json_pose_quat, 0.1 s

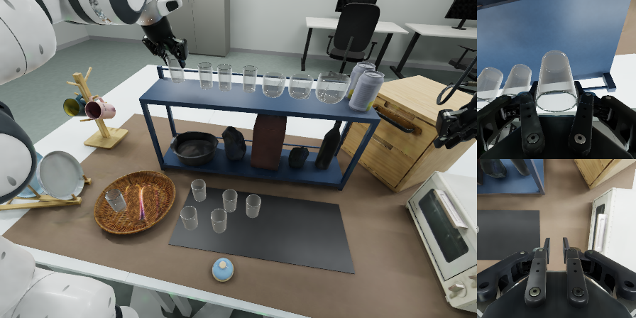R 438 -373 404, 26 2 -97, 5 -100 0, 22. L 654 373 445, 47 -5 -88, 11 99 1, 52. Camera -36 26 700, 72 13 -68, 19 -98 2
{"right": {"position": [0.438, -0.373, 0.404], "rotation": [0.005, -0.991, -0.025, -0.130], "gripper": 0.022}, "left": {"position": [0.654, 0.373, 0.445], "rotation": [0.242, 0.055, 0.969, -0.011], "gripper": 0.052}}

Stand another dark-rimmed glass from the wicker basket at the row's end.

{"right": {"rotation": [0.005, -0.991, -0.024, -0.130]}, "left": {"position": [0.691, 0.369, 0.433], "rotation": [0.256, 0.025, 0.966, -0.008], "gripper": 0.011}}
